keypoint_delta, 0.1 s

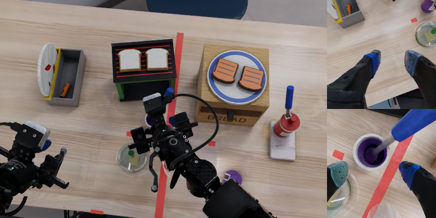R -17 839 263, -19 83 52, 94 -1 35, 65. L -227 720 177, 31 73 61, 89 1 -46, 31. Camera 899, 0 94 34, 100 0 0

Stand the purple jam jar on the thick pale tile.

R496512509495500498504501501 L500500500504500498496500502
